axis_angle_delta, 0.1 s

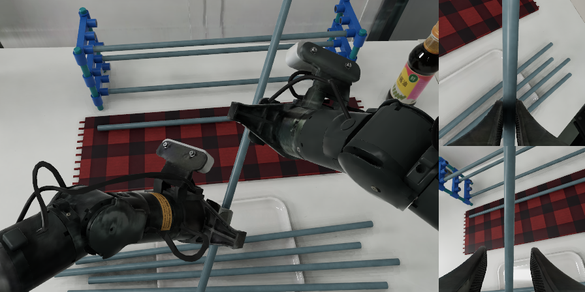R 310 -66 300, 63 31 -71, -6 -90 -44, 41. L 226 -2 193, 31 -59 -75, -54 -75 37, 12. Camera 11 12 717, 54 -3 -84, -3 -100 1

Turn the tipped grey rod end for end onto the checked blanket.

right position: 0.4 -0.3 -0.1; rotation: -0.81 -0.43 -0.39 1.0; gripper: 4.2
left position: -0.2 -0.1 -0.1; rotation: -0.19 0.97 0.15 0.6; gripper: 0.0
